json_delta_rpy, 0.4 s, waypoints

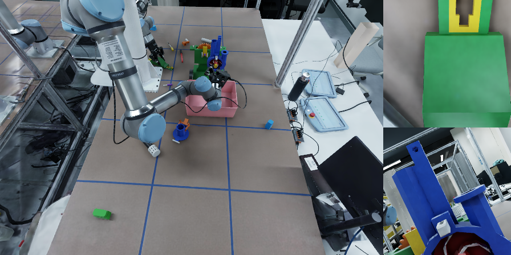R 512 -119 221, 3 100 1, 90 -2 -44, 46. L 109 172 32, 44 -24 -87, 48 88 0, 53. Camera 420 -1132 1012, -3 57 -82, 100 5 0

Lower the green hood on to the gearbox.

{"right": {"position": {"x": 0.1, "y": -0.2, "z": 0.3}, "rotation": {"roll": 0.0, "pitch": 0.5, "yaw": -0.1}, "grip": 0.51}, "left": {"position": {"x": 0.0, "y": 0.0, "z": 15.0}, "rotation": {"roll": -0.2, "pitch": -0.2, "yaw": -0.2}, "grip": 0.15}}
